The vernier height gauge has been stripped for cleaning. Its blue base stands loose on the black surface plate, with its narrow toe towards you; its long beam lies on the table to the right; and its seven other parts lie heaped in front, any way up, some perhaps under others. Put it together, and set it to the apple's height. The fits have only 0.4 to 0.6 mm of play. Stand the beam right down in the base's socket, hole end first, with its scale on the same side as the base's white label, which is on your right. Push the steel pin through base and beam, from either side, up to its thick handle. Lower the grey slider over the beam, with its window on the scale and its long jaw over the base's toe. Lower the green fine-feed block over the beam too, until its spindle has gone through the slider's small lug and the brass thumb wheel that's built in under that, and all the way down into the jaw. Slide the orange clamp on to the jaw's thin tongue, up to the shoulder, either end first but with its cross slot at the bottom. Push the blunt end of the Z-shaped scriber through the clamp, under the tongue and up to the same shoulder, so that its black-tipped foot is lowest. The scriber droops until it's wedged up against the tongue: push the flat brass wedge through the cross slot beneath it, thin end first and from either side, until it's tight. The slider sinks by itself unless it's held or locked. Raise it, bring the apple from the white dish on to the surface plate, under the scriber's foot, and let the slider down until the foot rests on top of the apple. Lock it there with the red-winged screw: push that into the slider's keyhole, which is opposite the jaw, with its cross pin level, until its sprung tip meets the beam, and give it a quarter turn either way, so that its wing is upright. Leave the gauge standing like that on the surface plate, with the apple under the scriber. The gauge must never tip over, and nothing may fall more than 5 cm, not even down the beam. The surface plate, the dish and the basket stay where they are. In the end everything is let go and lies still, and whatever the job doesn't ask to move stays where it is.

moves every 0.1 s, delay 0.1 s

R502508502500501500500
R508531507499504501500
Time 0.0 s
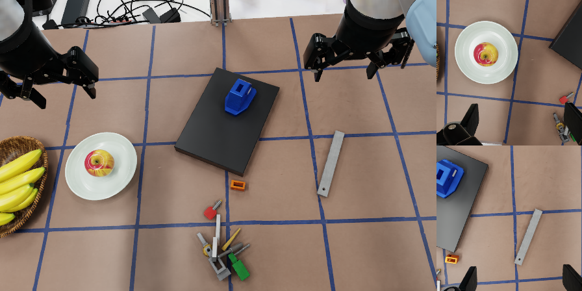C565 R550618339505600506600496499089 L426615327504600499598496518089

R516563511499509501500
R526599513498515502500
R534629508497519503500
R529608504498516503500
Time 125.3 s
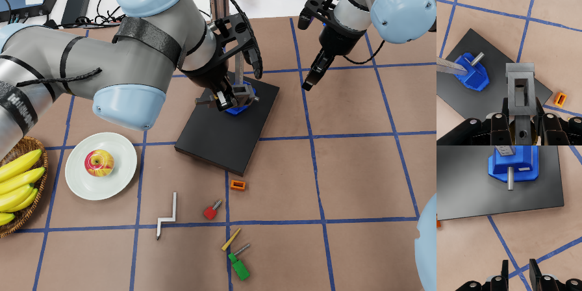C565 R546658365473595485545526585025 L499633343530594515531506405027

L505460530504479496490
L504471522503485497490
L502482514502491498490
L502490508502495498490
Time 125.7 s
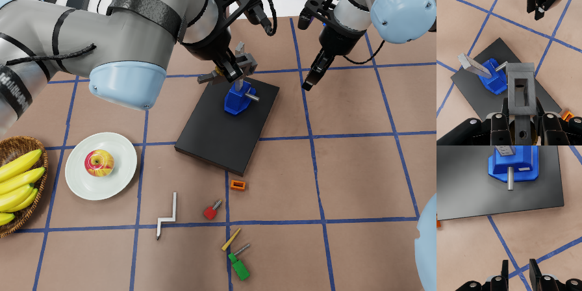C565 R546658365473595485545526585025 L500623351530592525548508413027

L501495504
L501498502
hold
hold
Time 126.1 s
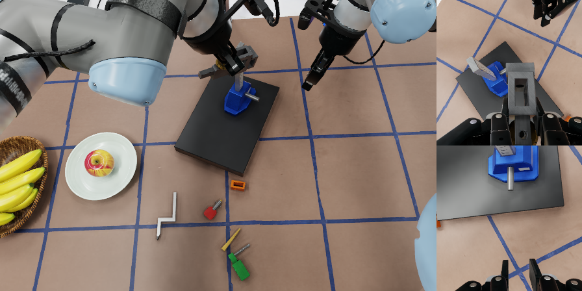C565 R546658365473595485545526585025 L500621353530592527551508414027

hold
hold
L500501503500498500490
L502503513501492498490
L504506526503484495490
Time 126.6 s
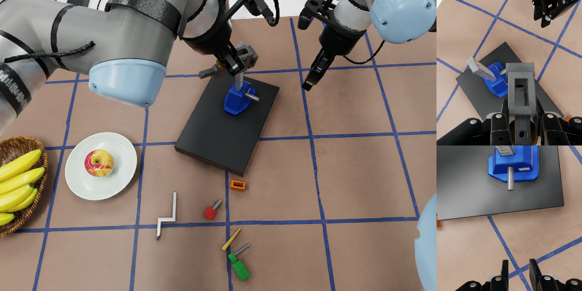C565 R546658365473595485545526585025 L500621353530591527552508415027

L506510540505476492490
L508512551506469488490
L508513556507465486490
L508512555507464484490
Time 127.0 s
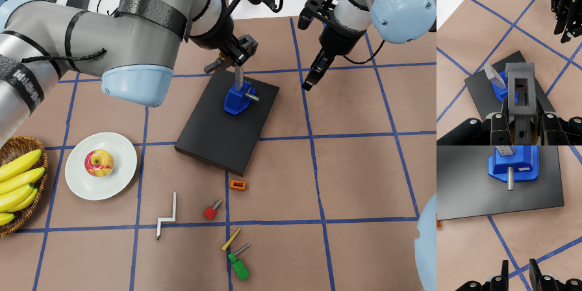C565 R546658365473595485545526585025 L501622361530588536566508425027

L507510549507468484490
L505508538505475487490
L504506525504483491490
L502505515502490495490
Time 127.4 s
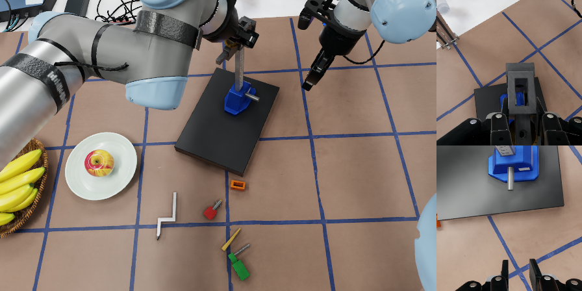C565 R546658365473595485545526585025 L503624373530582549584502446027

L502504508501495497490
L501503504
L501503502
L501503501
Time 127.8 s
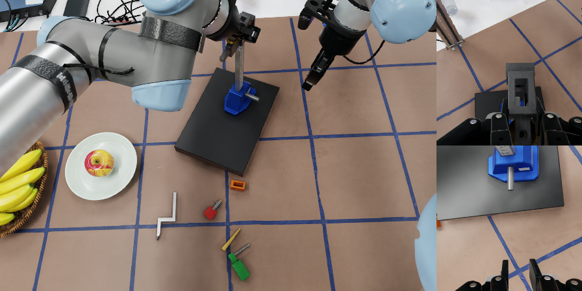C565 R546658365473595485545526585025 L503625376529580552588500452027

L500502500
hold
hold
hold
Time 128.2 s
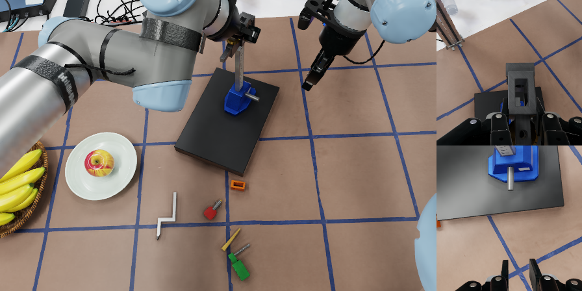C565 R546658365473595485545526585025 L503625376529580552588499452027

hold
L500503500
L499505500
L499507500
L498508501
L498507501
L498507501
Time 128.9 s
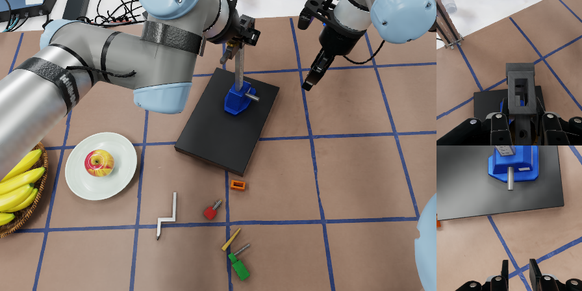C565 R546658365473595485545526585025 L503627376529580552588499452027

L498506501
L498506501
L498505501
L498505501
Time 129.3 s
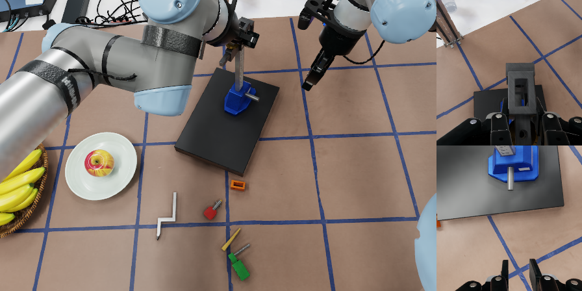C565 R546658365473595485545526585025 L503629376529580552588499452027

L499504501
L499503501
L500503501
L500503501
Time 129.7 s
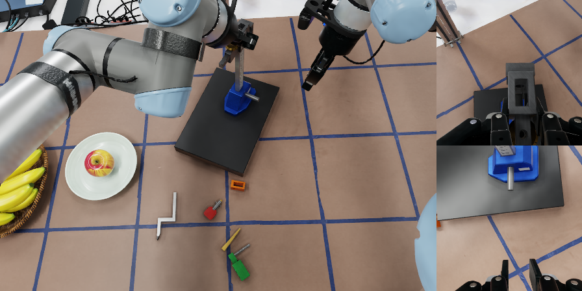C565 R546658365473595485545526585025 L502630376529580552588499452027

L500502501
hold
L499501500
L499501500
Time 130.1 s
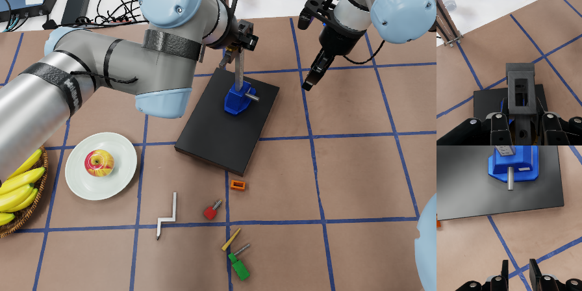C565 R546658365473595485545526585025 L502630376529580552588499452027

L499502500
hold
L500502500
L500502500
L500502500
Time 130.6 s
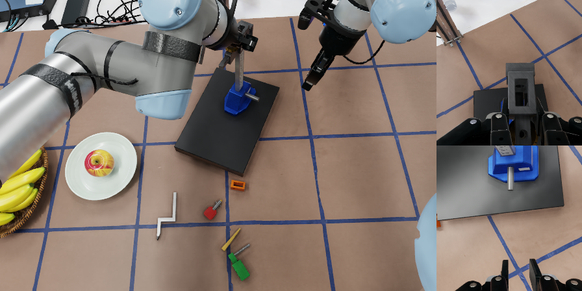C565 R546658365473595485545526585025 L502631376529580552588499452027

L500502500
L500503500
L500503500
hold
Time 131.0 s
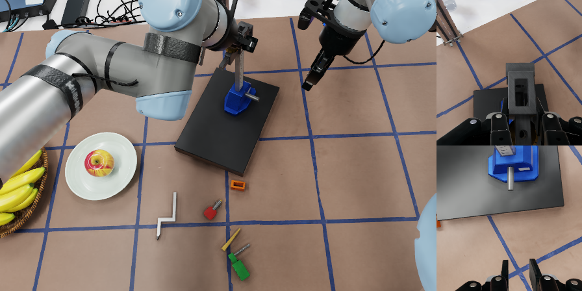C565 R546658365473595485545526585025 L502632376529580552588499452027

hold
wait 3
L500505501
L500511501
L500517500
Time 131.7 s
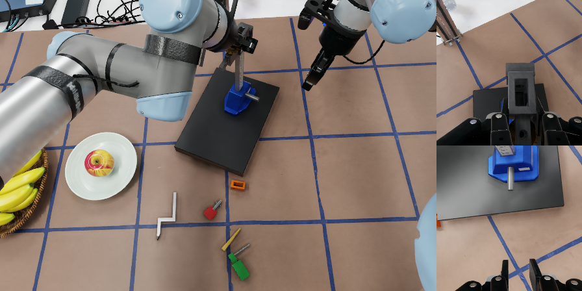C565 R546658365473595485545526585025 L502632376529580552588499452027

L500521500
L500523500
L500524500
L500520500
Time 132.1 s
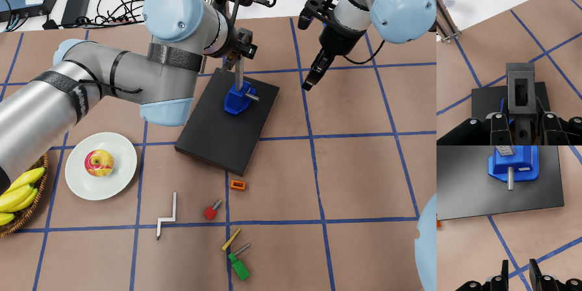C565 R546658365473595485545526585025 L502637376529580552588499452027

L500521500
L500521500
L500522500
L500524500
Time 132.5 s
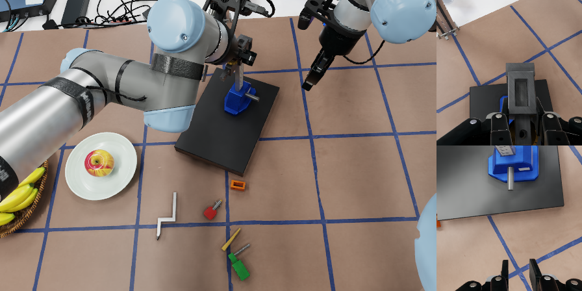C565 R546658365473595485545526585025 L502643376529580552588499452027

L500524500
L500525500
L500521500
L500521500
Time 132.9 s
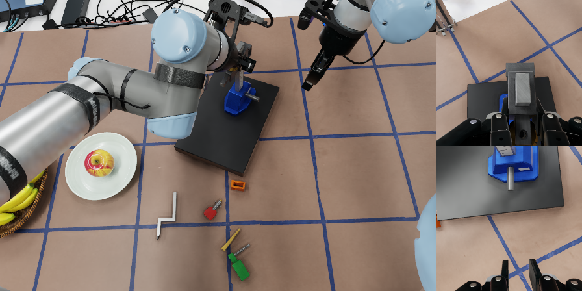C565 R546658365473595485545526585025 L502648376529580552588499452027

L500521500
L500522500
L500523500
L500524500
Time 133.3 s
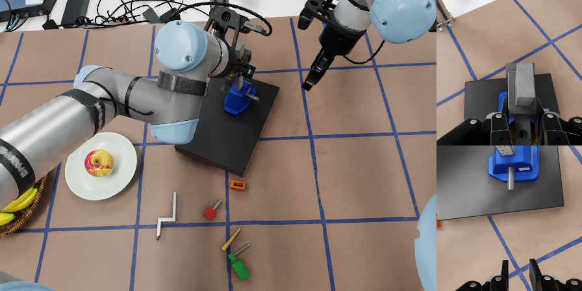C565 R546658365473595485545526585025 L502653376529580552588499452027

L500524500
L500521500
L500519500
L500518500
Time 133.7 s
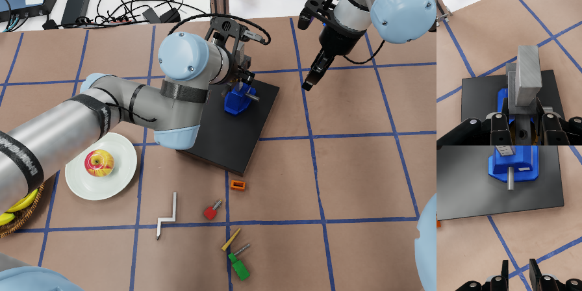C565 R546658365473595485545526585025 L502659376529580552588499452027

L500517500
L500516500
L500514500
L500513500
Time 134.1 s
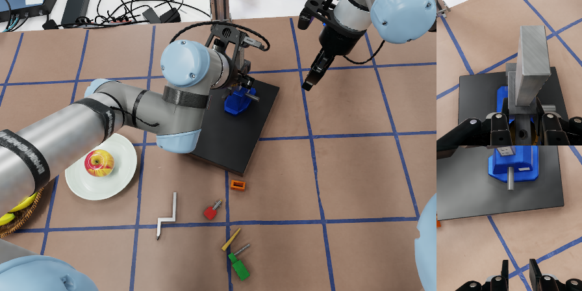C565 R546658365473595485545526585025 L502663376529580552588499452027

L500511500
L500510500
L500509500
L500509500
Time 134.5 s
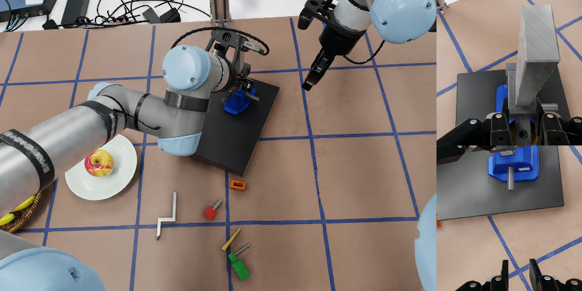C565 R546658365473595485545526585025 L502665376529580552588499452027

L500508500
L500507500
L500506500
L500505500
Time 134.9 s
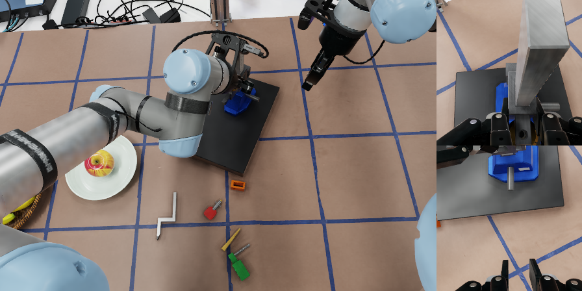C565 R546658365473595485545526585025 L502667376529580552588499452027

L500505500
L500505500
L500505500
L500504500
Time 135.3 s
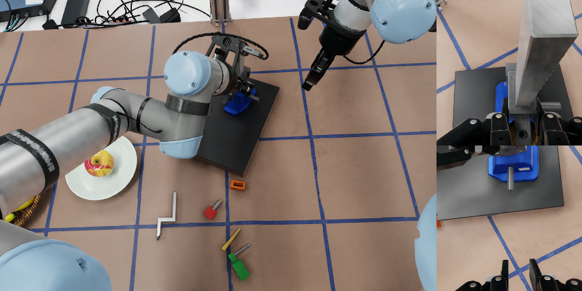C565 R546658365473595485545526585025 L502669376529580552588499452027

L500504500
L500504500
L500504500
L500504500
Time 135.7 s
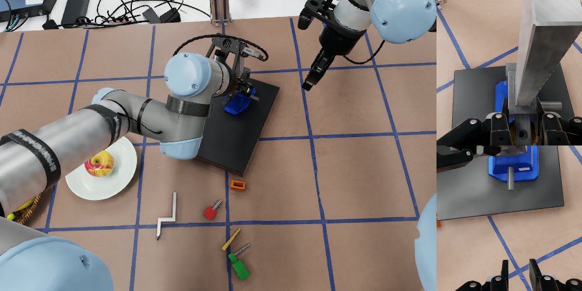C565 R546658365473595485545526585025 L502670376529580552588499452027

L500503500
L500503500
L500503500
L500503500
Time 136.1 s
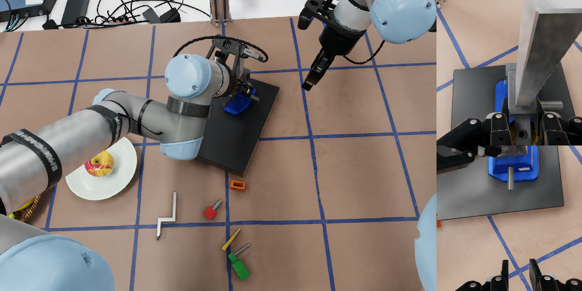C565 R546658365473595485545526585025 L502671376529580552588499452027

hold
hold
hold
hold
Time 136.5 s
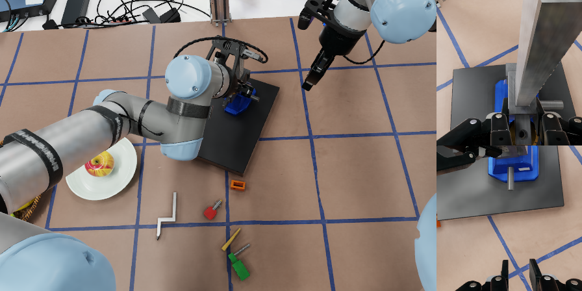C565 R546658365473595485545526585025 L502671376529580552588499452027

hold
L500500500500500500514
L500499500500500500514
L500499500500500500514
L500499500500500500514
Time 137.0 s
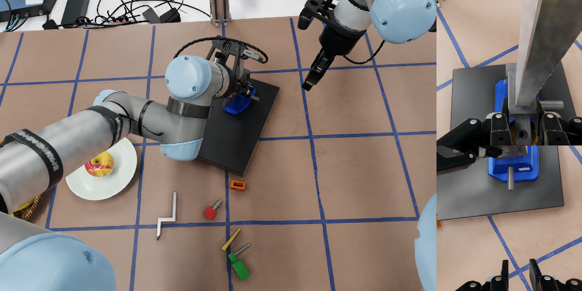C565 R546658365473595485545526585025 L502671376529580552588499452027

L500499500500500500513
hold
hold
hold
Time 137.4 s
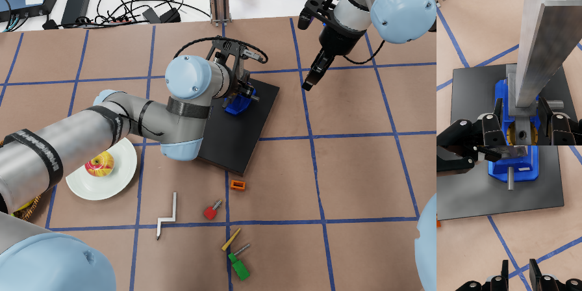C565 R546658365473595485545526585025 L502671376529580552588499452041

L497490495
L491474484
L488467478
L489472480
L492480486
L495489492
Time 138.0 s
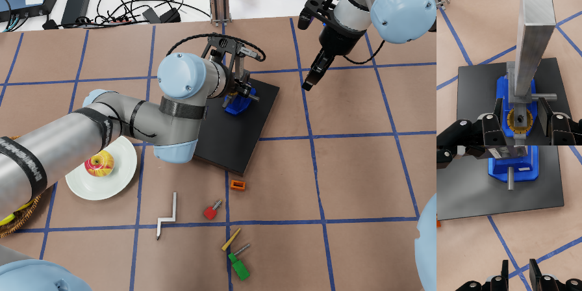C565 R546658365473595485545526585025 L500665372529580552588499452041

L497495496
L499498498
hold
hold
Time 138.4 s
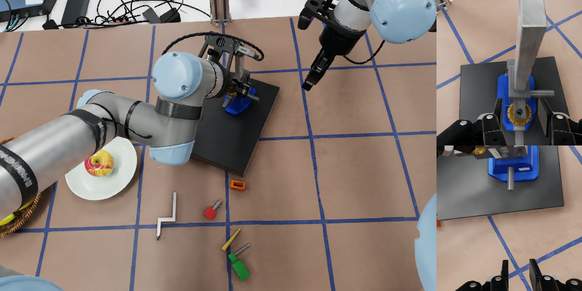C565 R546658365473595485545526585025 L499663371529580552588499452041

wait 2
L502501491
L507503466499502501500
L512506430498505502500
L516510389496509503500
L514515353495512505500
